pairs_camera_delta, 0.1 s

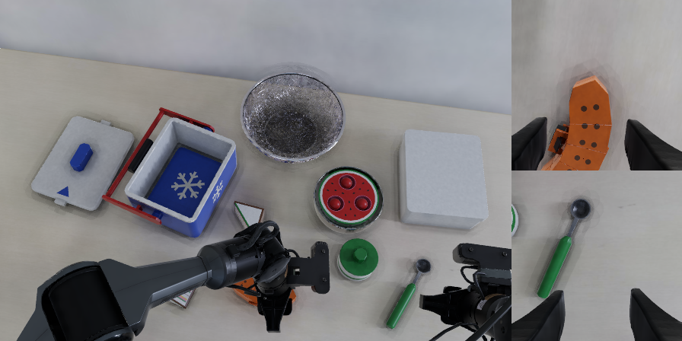R 326 211 810, 5 14 99, 99 15 -7, 46. L 40 211 903, 15 45 88, -1 89 -45, 56. Camera 963, 0 -46 -89

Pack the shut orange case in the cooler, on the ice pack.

R: position x=+0 y=+0 z=+0 rotation rx=+0.0 ry=+0.0 rz=-0.1 grip=-1 | L: position x=-4 y=+10 z=+18 rotation rx=-0.5 ry=-1.2 rz=+0.6 grip=+1
